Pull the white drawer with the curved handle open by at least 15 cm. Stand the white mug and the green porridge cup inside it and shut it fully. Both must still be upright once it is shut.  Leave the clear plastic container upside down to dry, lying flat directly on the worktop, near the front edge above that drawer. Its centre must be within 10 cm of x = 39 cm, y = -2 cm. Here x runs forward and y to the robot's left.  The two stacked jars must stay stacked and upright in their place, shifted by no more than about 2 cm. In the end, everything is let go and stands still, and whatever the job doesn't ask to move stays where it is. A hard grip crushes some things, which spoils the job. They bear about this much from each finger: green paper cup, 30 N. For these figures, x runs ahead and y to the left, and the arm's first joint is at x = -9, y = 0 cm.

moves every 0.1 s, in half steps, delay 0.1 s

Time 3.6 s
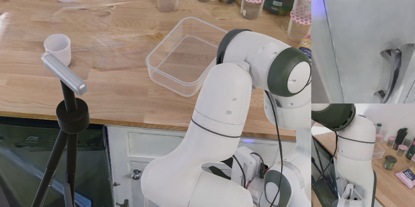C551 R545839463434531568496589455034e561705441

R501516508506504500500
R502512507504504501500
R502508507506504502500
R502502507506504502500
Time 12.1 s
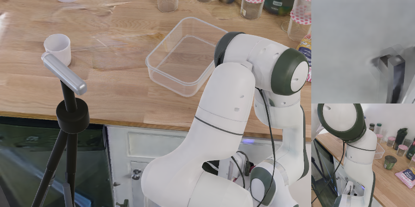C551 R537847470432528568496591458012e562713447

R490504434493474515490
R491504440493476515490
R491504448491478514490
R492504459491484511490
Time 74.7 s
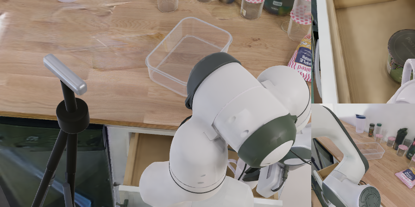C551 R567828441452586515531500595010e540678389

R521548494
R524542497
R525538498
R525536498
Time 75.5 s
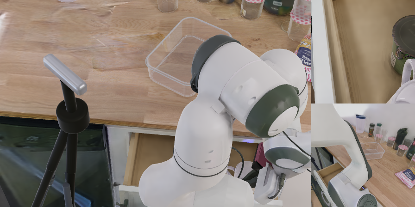C551 R567836440452586515532501595010e544679403

R523526498500498494491
R520522498500498494491
R520518498500498494491
R518514500500498494491
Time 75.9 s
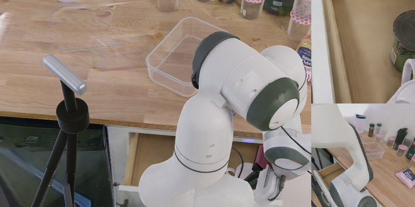C551 R568838440452586515532501595010e544680406

R518514500500498494491
R517512501501498496491
R516512500
R513510498
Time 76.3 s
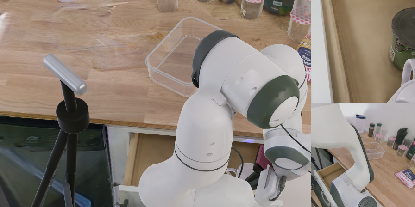C551 R569839441453587516532500595010e544680407

R507508498
R501504498
hold
hold
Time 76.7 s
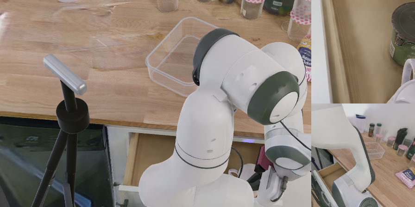C551 R570839440453587515531500595010e545681409

hold
R498500499498500499514
R498500499498500499513
R498500499498500499510
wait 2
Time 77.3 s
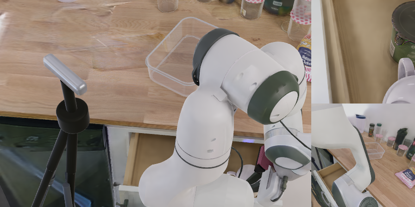C551 R570840441454587515531500595021e545681409

hold
R503484497
R507472495
R515442494
R524416497
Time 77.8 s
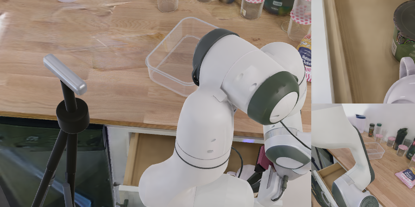C551 R571839439454588511530503595021e544680406

R524410484500514503500
R520412470498526506500
R513426448491536508478
R507442430484544510478
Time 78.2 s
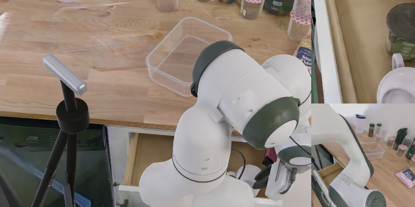C551 R577829437457589511537507593009e542678393

R499456421478548510491
R496466415474548509500
R490474437482534509500
R484484442484530507500
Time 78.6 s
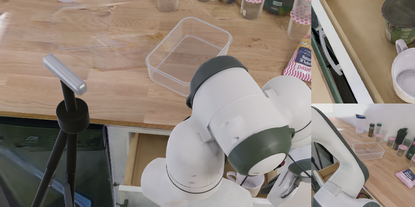C551 R579825426457590511557518580000e538678383

R480490446484526507500
R477494444484526507500
R479494448485522508500
R483492462489516507500
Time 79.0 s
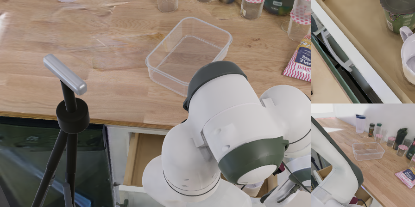C551 R577826420457590510566524571000e536678380

R483494470490514505500
R484496473490514505500
R484500473490514505500
R485502474490514505500
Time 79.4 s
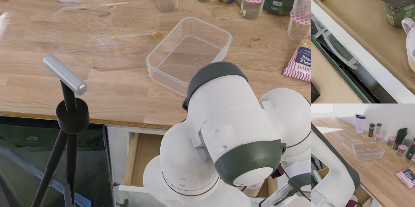C551 R576826417456589509570528566000e536678379

R488506474489514504500
R489508473487514502500
R492508472490512502500
R495506475492508501500
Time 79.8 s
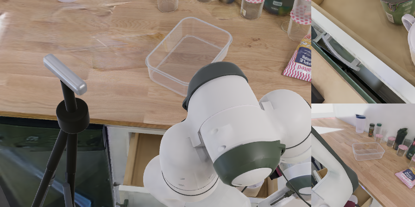C551 R574827416455589509574531560000e535678379

R498504477494504500500
R500502482494502500500
R500502482
R500502482
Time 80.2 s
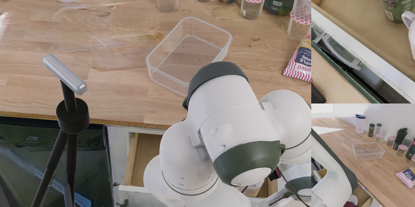C551 R574828415455589509575532558000e535677379

R500502484
R499500492
R498500496
hold
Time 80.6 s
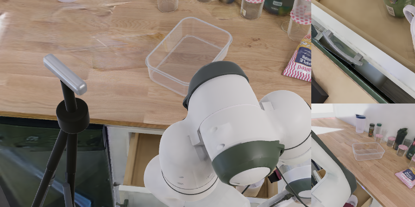C551 R574828413455589507575533557000e535677380

hold
hold
R495522506493512502500
R490548512485526503500
R489556525481536504500
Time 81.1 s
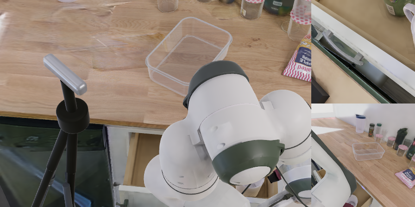C551 R574829413455589507577534555000e536677381

R493556533476540506500
R500542537478538505500
R509526542479536503500
R519512552483540501500
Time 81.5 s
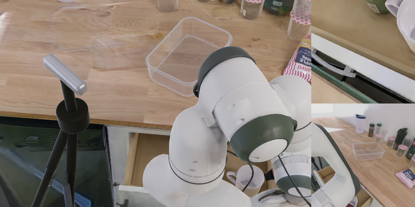C551 R571835417454588508584541535000e542678391

R521504565485542503500
R521500578485548503500
R523498593485552503500
R525496610494550500500
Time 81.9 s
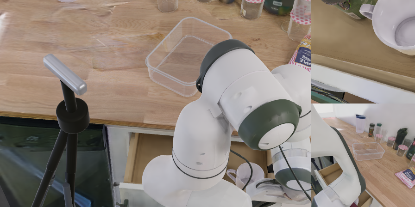C551 R572836424453588510588546509000e544679398

R527496623503546500500
R527496599505532497500
R528494600516524493500
R529494603526522491500
